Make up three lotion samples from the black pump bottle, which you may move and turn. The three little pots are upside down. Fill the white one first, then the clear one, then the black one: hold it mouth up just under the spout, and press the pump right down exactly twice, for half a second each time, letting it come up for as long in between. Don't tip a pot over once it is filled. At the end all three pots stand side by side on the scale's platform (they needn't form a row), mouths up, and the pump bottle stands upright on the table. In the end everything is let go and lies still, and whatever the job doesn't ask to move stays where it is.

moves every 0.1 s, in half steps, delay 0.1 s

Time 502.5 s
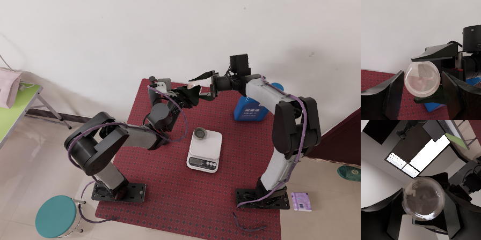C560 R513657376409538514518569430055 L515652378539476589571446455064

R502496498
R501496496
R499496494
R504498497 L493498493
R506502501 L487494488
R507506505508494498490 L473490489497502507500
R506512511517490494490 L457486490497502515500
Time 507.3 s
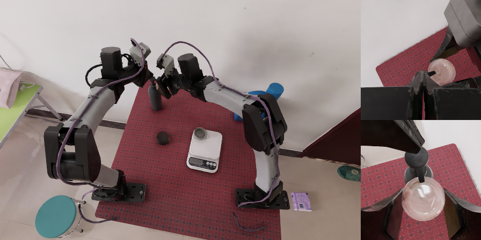C560 R481672389419540543547499588055 L475654394563534570574502432000

L498504502
L498530498
L497556495
L495582485
L492596481
L492578481
L492566481492500500500
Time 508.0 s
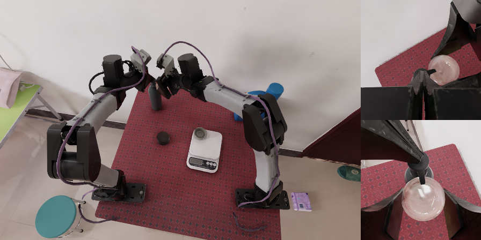C560 R481672390419540544547499588055 L475659395565527572573507432000

L491568477484498501500
L493568475480498502500
L493564477480496502500
L494560479478496502500
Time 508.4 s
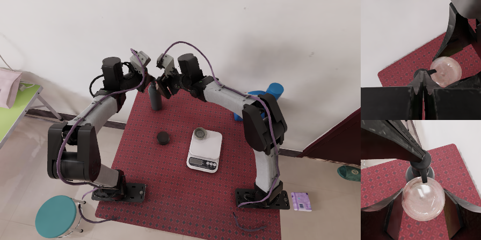C560 R481672390419540544547499588055 L475659395565525572573508432000

L495530487478496502500
L497500495478496502500
L497472496478496502500
L498454498482496502500
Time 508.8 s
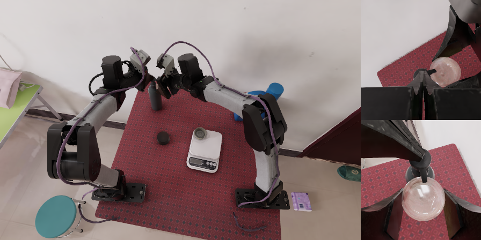C560 R481672389419540544547499588055 L475657395565527571573506432000

L498478492484498501500
L499490494490498500500
L501500494494498501500
hold
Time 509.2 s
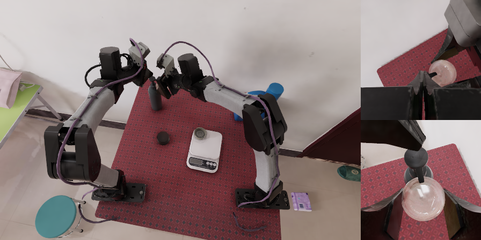C560 R481672389419540544547499588055 L475654394564532570573502432000

L500524498
L497554495
L496580489
L495586487
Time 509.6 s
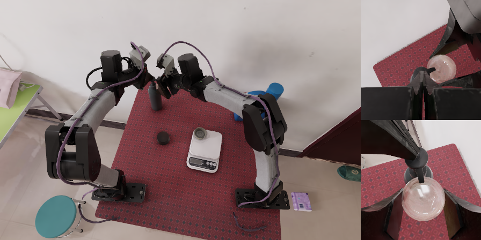C560 R481672389419540544547499588055 L475658393564533569573501432000

L495568485
L494564481490498500500
L493564477480496502500
L493566475478496502500
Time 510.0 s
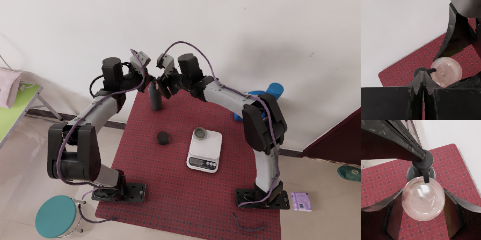C560 R481672389419540544547499588055 L475659395565525572573508432000

L493564477476496501500
L493560477476498501500
L497526486476498501500
L499496494476498501500
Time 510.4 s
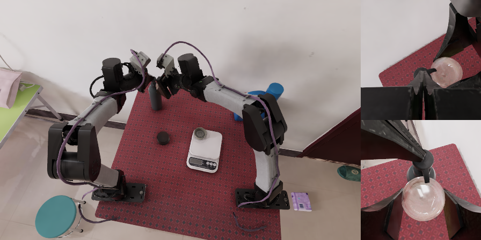C560 R481672389419540544547499588055 L475659395565524572573509432000

L499472496478496501500
L500450500484496501500
L499470496486498501500
L500474498494498499500
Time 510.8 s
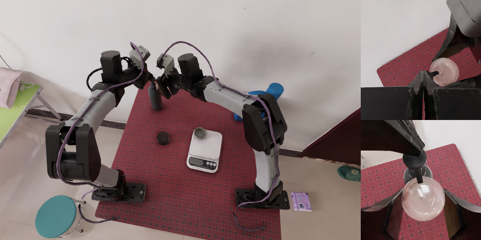C560 R481672389419540544547499588055 L475656394564532570573503432000

L500478502
L503476505
R509498496 L496466499508500500500
R519498494 L486460491508500500500
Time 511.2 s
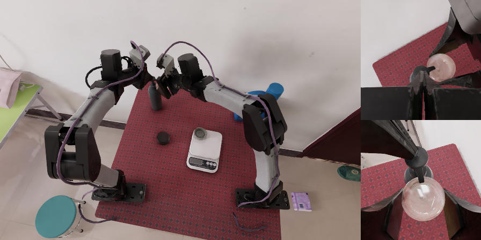C560 R481672389419540544547499588055 L474657393564535568573499432000

R540500477500506500490 L474462464505500503500
R557504458500510500490 L465464438501500506500
R577504427500524500490 L477488409491504516540
R585480417505534505490 L495520389481508524540
